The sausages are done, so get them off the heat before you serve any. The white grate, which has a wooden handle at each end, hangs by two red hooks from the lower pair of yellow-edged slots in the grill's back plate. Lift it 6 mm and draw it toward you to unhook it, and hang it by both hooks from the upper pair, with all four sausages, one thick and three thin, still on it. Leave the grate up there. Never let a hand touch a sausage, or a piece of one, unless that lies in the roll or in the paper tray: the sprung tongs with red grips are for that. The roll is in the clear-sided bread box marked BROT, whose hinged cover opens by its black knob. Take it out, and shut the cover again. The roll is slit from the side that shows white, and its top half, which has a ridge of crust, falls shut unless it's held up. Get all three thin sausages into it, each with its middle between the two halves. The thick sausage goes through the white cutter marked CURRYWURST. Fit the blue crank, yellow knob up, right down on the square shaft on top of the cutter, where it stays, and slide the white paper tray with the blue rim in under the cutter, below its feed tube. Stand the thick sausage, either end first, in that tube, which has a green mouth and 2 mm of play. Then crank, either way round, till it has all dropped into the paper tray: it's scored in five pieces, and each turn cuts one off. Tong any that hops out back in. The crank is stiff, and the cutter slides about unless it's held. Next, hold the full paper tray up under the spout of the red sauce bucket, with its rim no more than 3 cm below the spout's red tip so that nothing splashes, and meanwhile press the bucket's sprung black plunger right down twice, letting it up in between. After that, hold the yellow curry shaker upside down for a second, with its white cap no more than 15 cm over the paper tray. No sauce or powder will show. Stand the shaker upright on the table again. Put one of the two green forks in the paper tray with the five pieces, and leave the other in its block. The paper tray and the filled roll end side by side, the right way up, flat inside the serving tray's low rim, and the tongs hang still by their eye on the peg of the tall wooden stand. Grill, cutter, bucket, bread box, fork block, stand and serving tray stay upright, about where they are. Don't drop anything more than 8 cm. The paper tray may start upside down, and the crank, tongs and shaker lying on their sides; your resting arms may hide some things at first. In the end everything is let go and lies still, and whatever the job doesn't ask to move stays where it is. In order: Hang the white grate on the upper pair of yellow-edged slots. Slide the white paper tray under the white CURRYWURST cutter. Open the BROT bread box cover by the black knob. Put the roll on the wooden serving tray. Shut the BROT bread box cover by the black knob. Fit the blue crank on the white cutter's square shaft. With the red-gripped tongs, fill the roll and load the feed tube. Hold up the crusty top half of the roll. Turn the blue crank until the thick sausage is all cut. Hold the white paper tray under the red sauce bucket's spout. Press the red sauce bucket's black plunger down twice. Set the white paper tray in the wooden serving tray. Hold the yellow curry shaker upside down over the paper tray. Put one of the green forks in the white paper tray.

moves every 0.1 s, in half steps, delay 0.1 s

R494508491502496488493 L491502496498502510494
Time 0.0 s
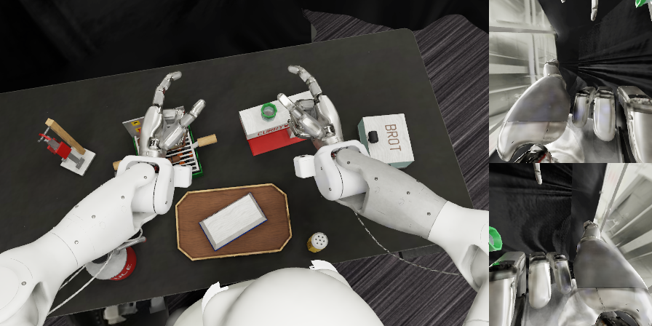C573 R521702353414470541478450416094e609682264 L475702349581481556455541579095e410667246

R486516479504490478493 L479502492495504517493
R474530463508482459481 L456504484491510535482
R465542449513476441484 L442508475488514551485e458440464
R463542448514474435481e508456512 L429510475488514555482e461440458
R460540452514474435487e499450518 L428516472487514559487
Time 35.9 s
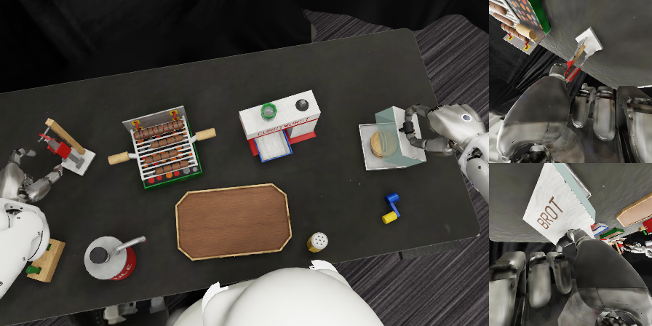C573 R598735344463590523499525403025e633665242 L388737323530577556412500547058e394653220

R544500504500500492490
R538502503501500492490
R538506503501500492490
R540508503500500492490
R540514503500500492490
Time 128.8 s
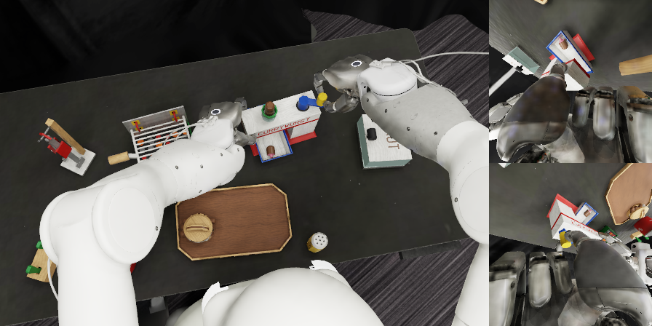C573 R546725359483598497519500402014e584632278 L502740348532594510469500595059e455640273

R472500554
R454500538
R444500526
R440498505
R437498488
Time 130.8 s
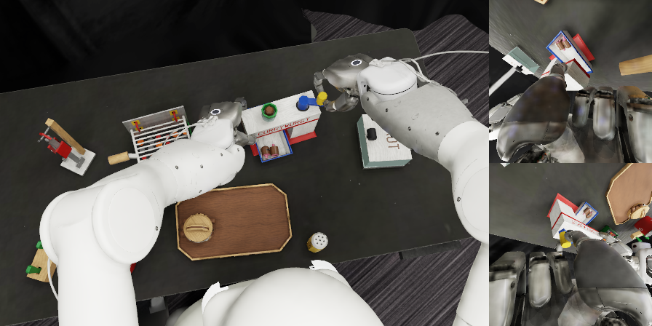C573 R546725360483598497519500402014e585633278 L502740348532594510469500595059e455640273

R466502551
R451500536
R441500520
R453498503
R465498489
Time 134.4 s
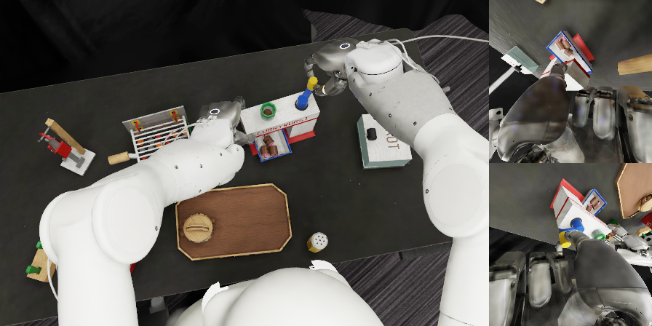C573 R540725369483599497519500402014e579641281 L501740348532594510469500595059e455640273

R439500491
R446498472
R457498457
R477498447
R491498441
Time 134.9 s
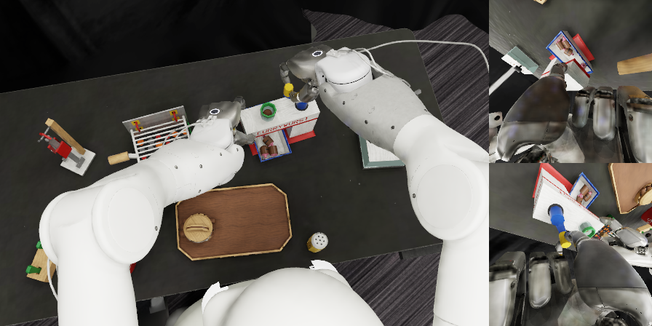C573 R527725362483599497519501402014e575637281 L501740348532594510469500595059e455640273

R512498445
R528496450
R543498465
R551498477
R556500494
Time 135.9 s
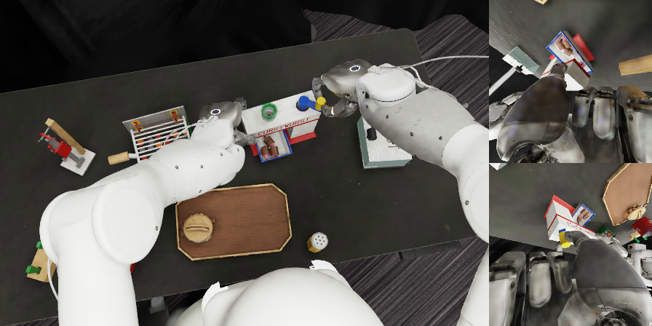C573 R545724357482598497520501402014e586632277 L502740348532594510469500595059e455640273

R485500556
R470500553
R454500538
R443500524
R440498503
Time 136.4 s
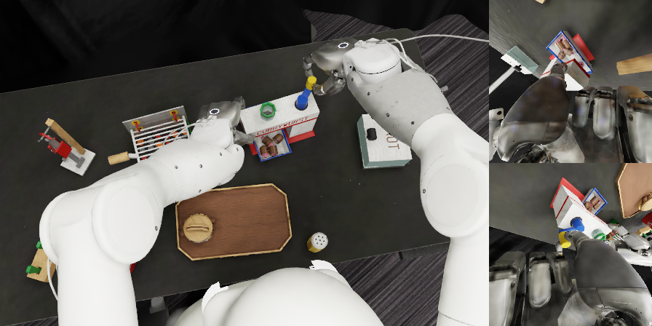C573 R539725369483599497519500402014e578641281 L501740348532594510468500595059e455640273

R440498485
R449498466
R460498454
R482498446
R497498442e535464486
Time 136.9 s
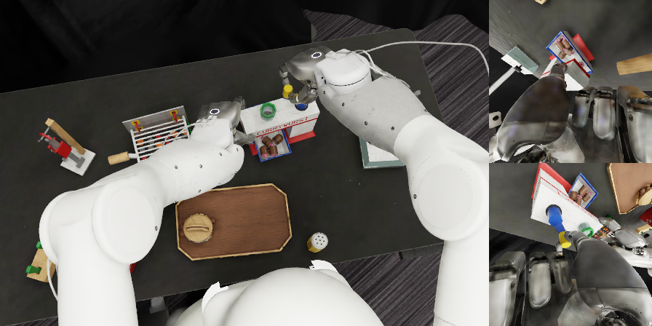C573 R526725361483599497519501402014e575637280 L501740348532594510469500595059e455640273

R518498448e544470484
R533498453
R533498474
R528500491
R515500497
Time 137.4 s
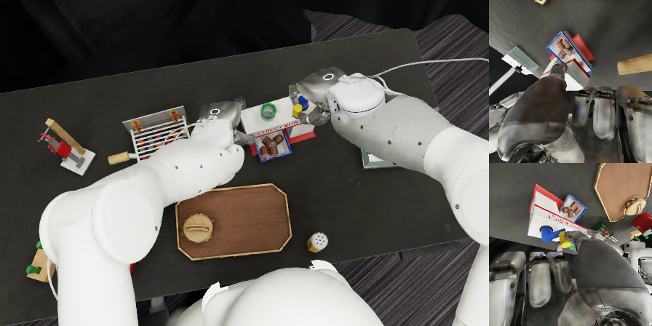C573 R532724351483599498519501402014e584629277 L501740348532594510469500595059e455640273

R504500499
hold
hold
R502500500498500500514
R502500500498500500508
R500502500500500500506
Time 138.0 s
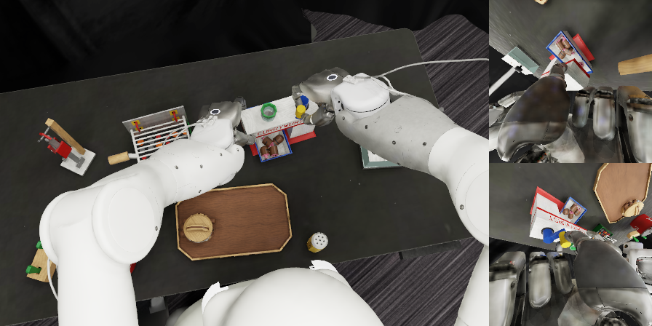C573 R534724350483598497519500402017e585629276 L502740348532594510469500595059e455640273

hold
hold
hold
R502500500500500500519
R502500500500500500519
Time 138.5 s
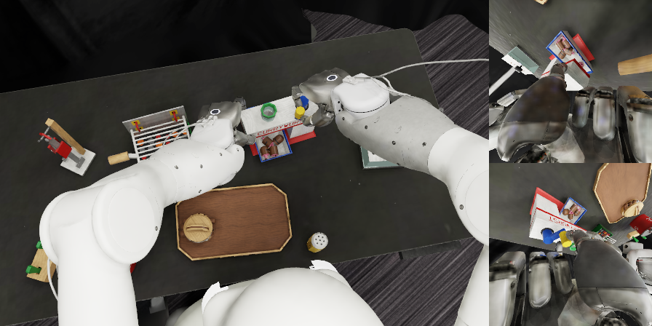C573 R534725350483598497519500402024e585629276 L502740348532594510469500595059e455640273

R500500500500500500509
hold
hold
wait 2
R500492500500500500507 L500500500500500500514
R500484500500500500507 L500500500500500500506
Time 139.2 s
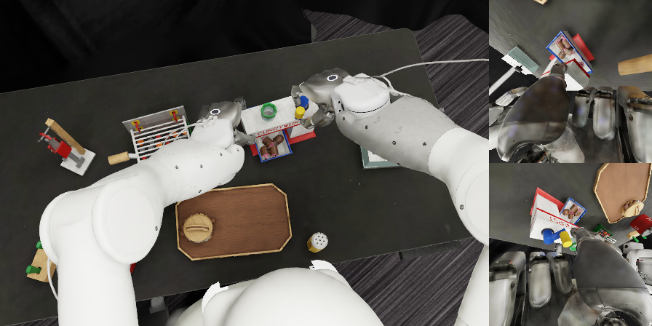C573 R534724350483598497519500402038e585628276 L502740348532594510469500595059e455640273

R500470490506502499500 L500500500500500500524
R498458479511502498500 L500500498500500500521
R496486455525500499488 L500496498500500500518
R494518432538498501488 L498490500500502500511
R492542446531494508494 L483466491
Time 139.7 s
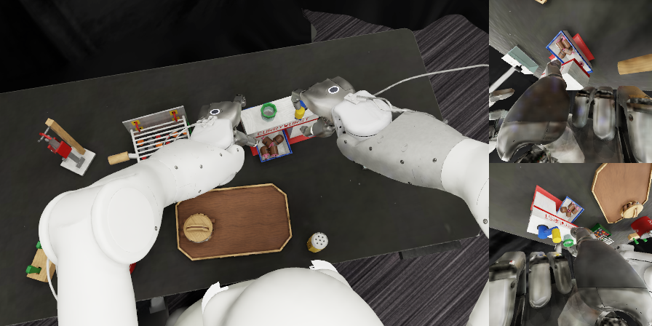C573 R533720342484598512519515403035e587623273 L501739348532594510469500595087e454639273

R489556463523490517500 L473446483
R491556474517490517500 L452452454501504506480
R491552482512490514500 L435466425500510510480
R488570486506492521500 L426470415500510510473
R485590485501494529500 L425472411500510510481
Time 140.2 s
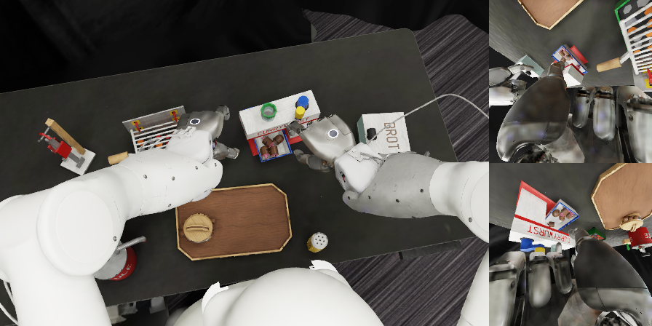C573 R530734334468591527523536409031e588633276 L489729335528596508474499597064e445624267

R486584489487502526500e550614505 L423472410500510510474
R488570498474508522500e555600490 L424472408500512510481
R498546502479508514500 L422476408498514510478
R496528499488504510500 L422478406496514509484e479442447
R498512500493502505500 L422484416496516509490e484452452
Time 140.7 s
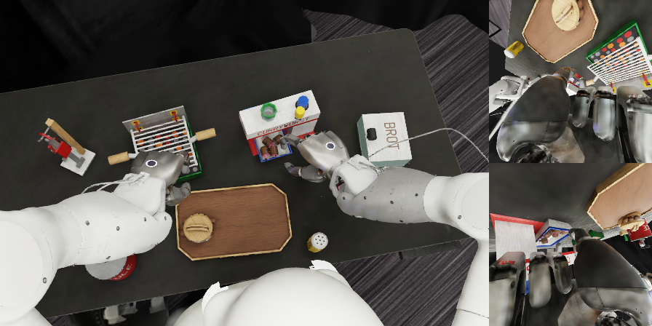C573 R527752333451586517514527405030e596656278 L468723309518598504486499599015e434608255

R500504498 L423490423494520509500
Re514510492 L436496439495518505496
Re518514491 L452500454495514503500
R504502501 L450504454493518505500
L442506451493524505500
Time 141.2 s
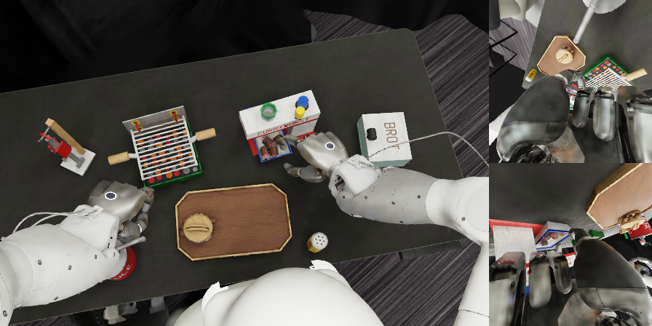C573 R527753333450585515513525404030e599659277 L450722291512599496503503600000e429600245

L428506440499540506500
L416506429502554509500
L425504435508554510500
Re514512492 L442502449513550508500
Re516514493 L462500466509536506500e461506468
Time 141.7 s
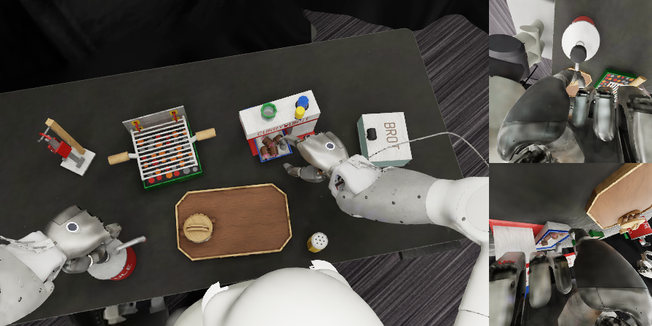C573 R527753333450585515514525404030e599659276 L430723275502600497544502590000e426600242

L477500480506522503500e448504452
L491500492502508500500
hold
hold
hold
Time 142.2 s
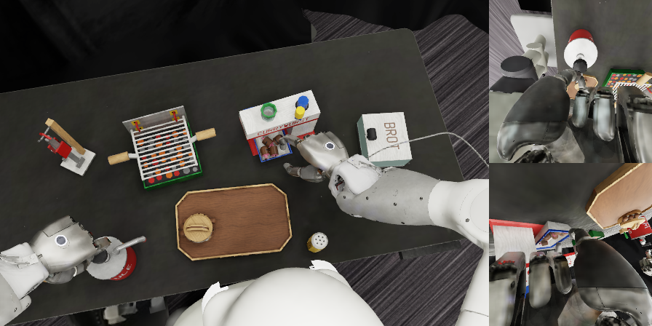C573 R527753333450585516513525404030e600660276 L426723271500600500556500583000e421601238

hold
hold
hold
R499514504
R496528509
R493532507
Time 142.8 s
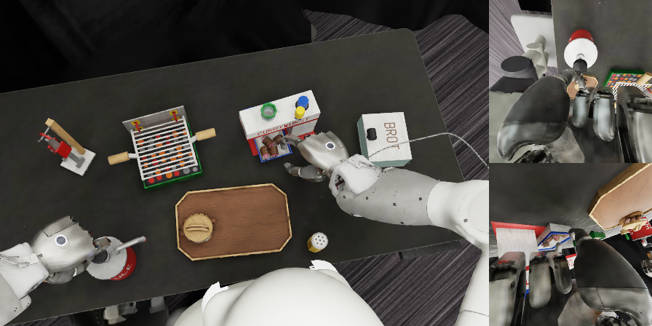C573 R527755334451586516513525404030e600662276 L426723271500600500556501583000e421601238

R495530507
R497524507
R495518507
R494508509502500500480e501520496
R494502509502498500480e503514494
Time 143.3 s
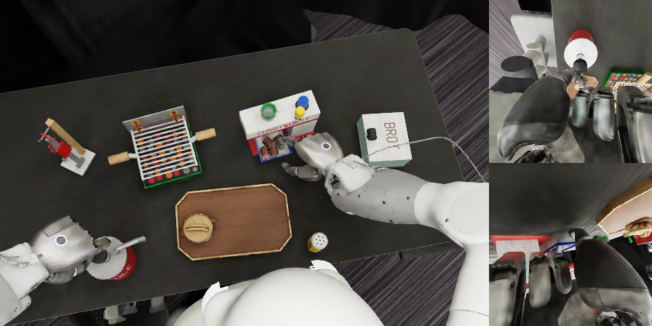C573 R526761336450585516513526404023e596668276 L426723271500600500556501583000e421601238

R501502506500500500484
R498500500498500500493
hold
hold
hold
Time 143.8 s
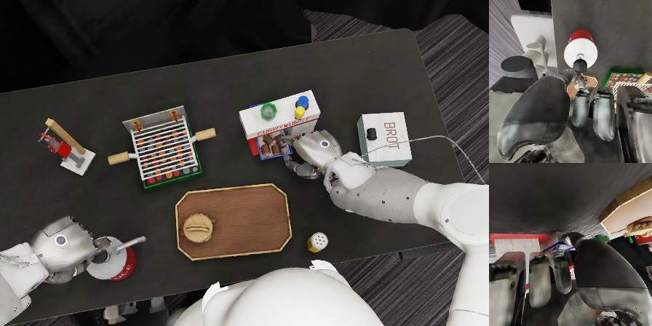C573 R526762337451585516514526404000e597669276 L426723271500600500556501583000e421601238

hold
hold
hold
hold
hold
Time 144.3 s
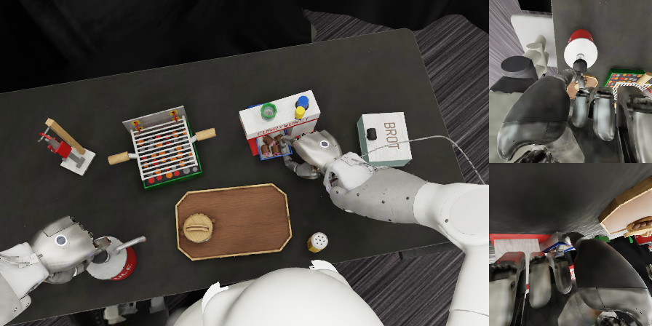C573 R526762337451585516514526404000e597669276 L426723271500600500556501583000e421601238

hold
hold
hold
R503496493500496498500
R507492485501490494500
R510488479500488492500
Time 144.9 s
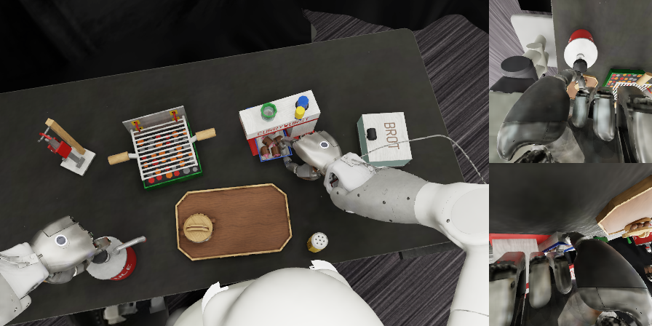C573 R526761336451586514516525405000e597668276 L426723271500600500556501583000e421601238

R509486475497490493500
R511486472495494495500
R512486470493496495500
R512486468493500497500
R512486468492500499500
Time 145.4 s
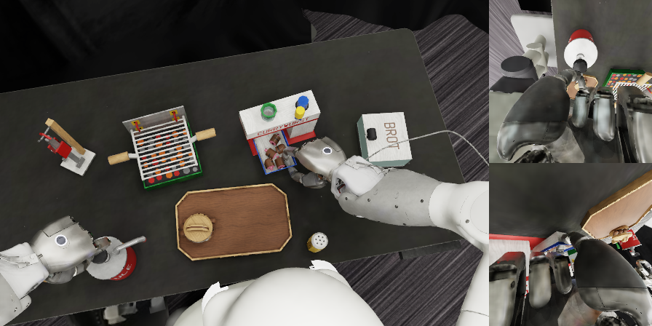C573 R528758327456589506524519405000e602661275 L426723271500600500556501583000e421601238

R515488464494500499500
R516488460496500497500
R518490459
R517492454
R517488454509502504500
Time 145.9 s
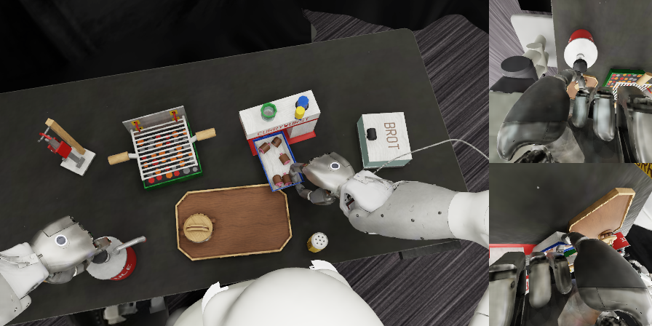C573 R532756315458591501525513404000e608656272 L426723271500600500556501583000e421601238

R516480456519502508500
R512480470519500508500
R508484481515500505500e529512477
R503492493507502503500e524514482
R504498501
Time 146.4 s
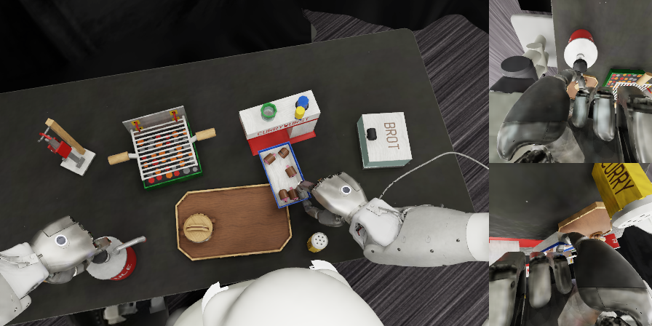C573 R535752306454588513524527407000e614656267 L426723271500600500556501583000e421601238

hold
hold
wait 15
R490490500500492500500
R480478498500486500500
R458462494502476498500
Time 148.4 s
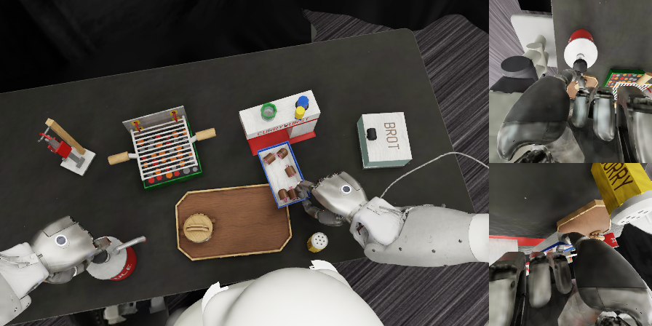C573 R534750306453587512527527408000e614655267 L426723271500600500556501583000e421601238

R441452491502468498500
R430464483500474500500e479490516
R423480475500478500500e469500523
R426492472500482498500
R428496472500486498500
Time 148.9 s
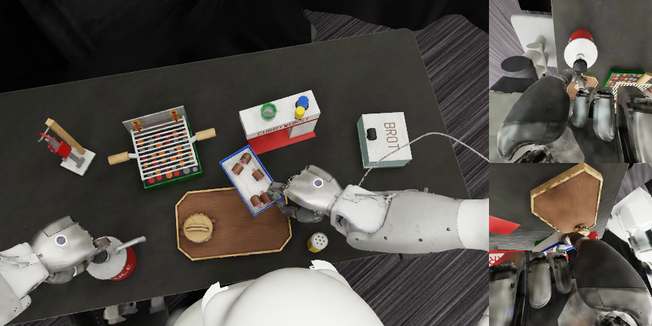C573 R517741302451587502547528417000e608652271 L426723271500600500556501583000e421601238

R434498473500488500500
R442500475500490500500
R436502470500488500500
R427504464500484500500
R427506456500480498500
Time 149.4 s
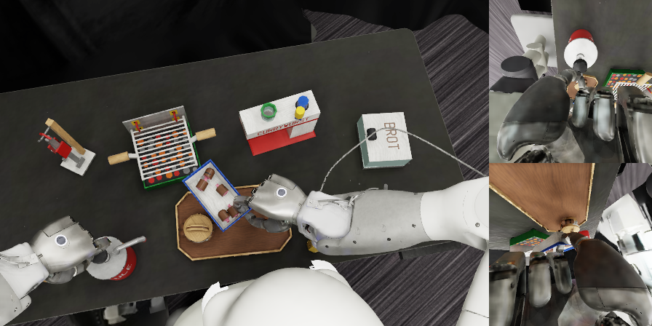C573 R498741295451587496557529423000e596653277 L426723271500600500556501583000e421601238

R430506450500478498500
R446510443500474500500
R459516435500468500500
R462516452500476498500
R458514472500486498500
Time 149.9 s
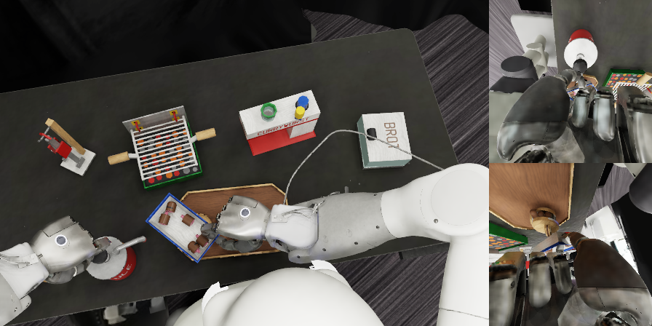C573 R483743281454588486574529439000e583656282 L426723271500600500556501583000e421601238

R460514486500494500500
R461512493
R462510497
R464510497
R470510496
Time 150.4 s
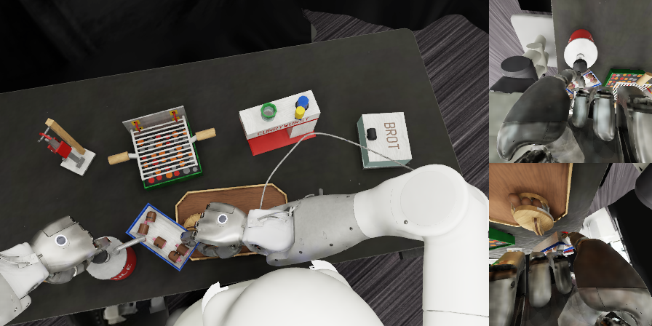C573 R472746278455588484576529442000e574661283 L426723271500600500556501583000e421601238

R478508498
R488504500
R496502497
hold
hold
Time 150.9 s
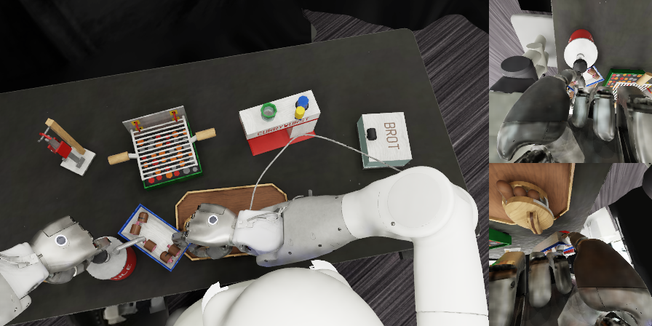C573 R469747278455588484576529442000e571662283 L426723271500600500556501583000e420601237

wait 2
L500510502
L502518502
L502524500e461522479
L502526502e449526466
L502526502
L500526500
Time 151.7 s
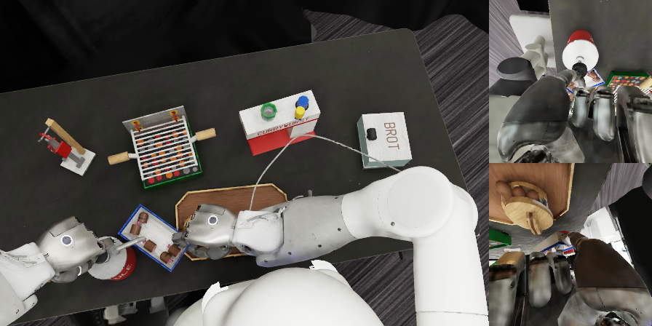C573 R469747278455588484576528442000e570663283 L427728272500600500556501583000e414606235

L498526500e470526484
L498524500e466528477
L500516498
L500510500
L498508500
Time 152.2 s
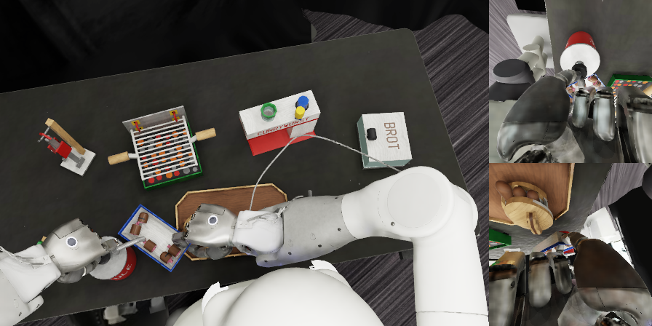C573 R469748278455588484576528442000e570663283 L427734272500600500556500583000e408611232

L498506500e486510485
Le486506485
hold
hold
hold
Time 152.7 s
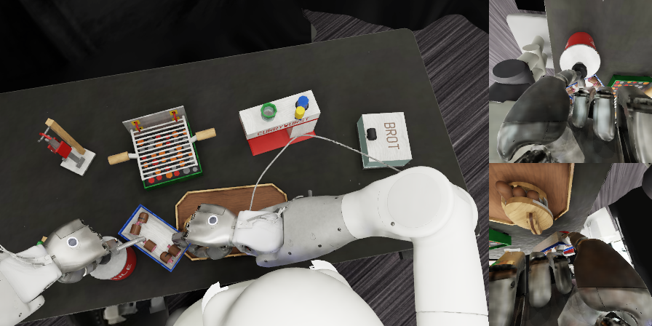C573 R469748278455588484576528442000e570663283 L427735272500600500556500583000e407613231

hold
hold
hold
L500502498
L500504498
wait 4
L500488500
L500476500
L500468500
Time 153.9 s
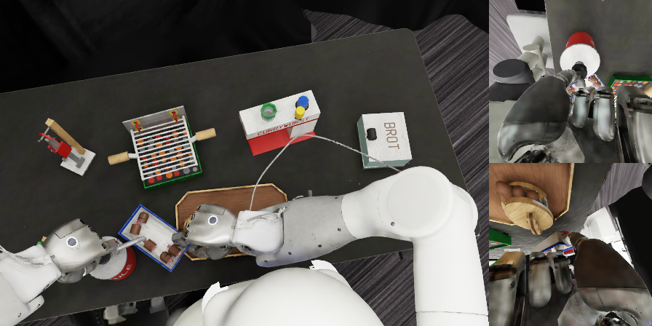C573 R469748278455588484576528442000e570663283 L427733272500600500556500583000e407611231

L500464500
L500476500
L500490500
L500498500
L500504500
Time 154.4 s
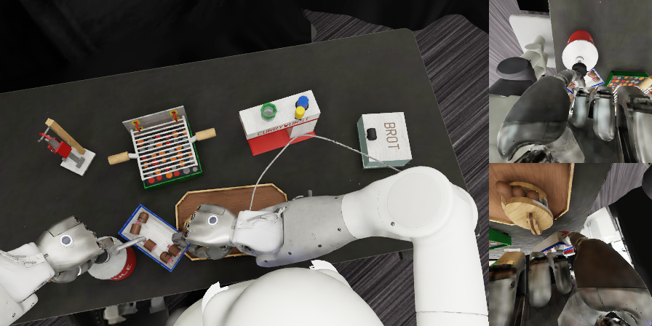C573 R469748278455588484576528442000e570663283 L426728272499600500556501583000e410607229

L502516500
L502526500
L500528498
L500526498
L500518498
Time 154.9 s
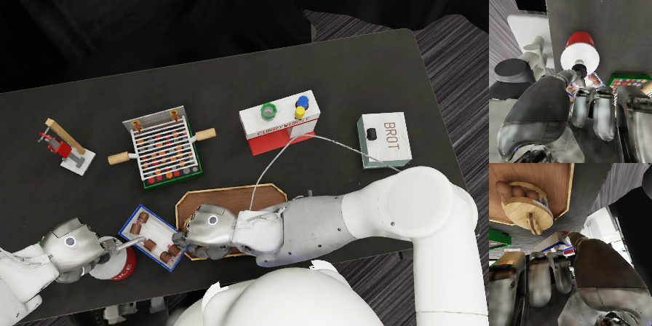C573 R469748278455588484576528442000e570663283 L427733272500600500556500583000e408610230

L500508500
L500506500e490508490
L500506498e488510488
hold
hold
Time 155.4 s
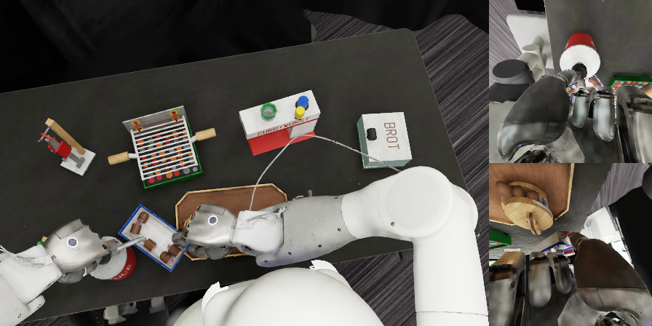C573 R469748278455588484576528442000e570663283 L427735272500600500556500583000e406613229

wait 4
L500482500
L500466500
L494456499504500501514
L489450496506498501507
R504498501 L460470486514490501516
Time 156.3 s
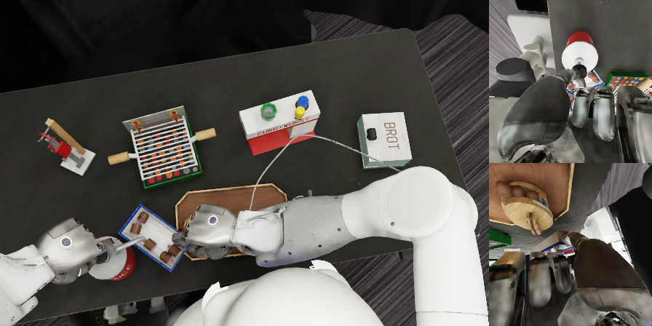C573 R469748278455588484576528442000e571662283 L426728271499600501556500583005e408608226

R508498501 L433492479526484501516e492498476
R528492503 L417512478523480508520e486512487
R547486501 L408524483516476513515
R554486504e554484496 L427530490508480514508
R556486504e554484494 L447530498501484514500
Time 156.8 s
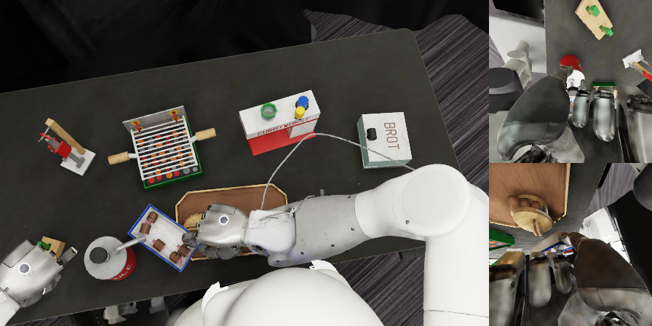C573 R476746278455588483576528442000e577659282 L406729266490598516542489590032e405608221

R566482506500498500500 L445534500499484516500e491524517
R572478509502494500500 L441538501496482520500e489528516
R578482517502494500500 L439538499500482524500
R585484522500492502500 L438534496505482525500
R582496528500494502500 L456520496507488520500
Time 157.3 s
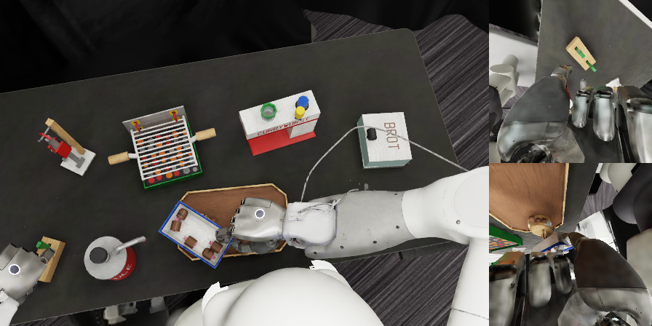C573 R495741280456588482579529446000e592653279 L390738266468594513528496596033e401615221

R579506535500496500500 L474510497508494514500
R567510533500496500500 L488504498505498507500e490512480
R552510528 Le492506480
R557518533500496502500
R568524539500494502500
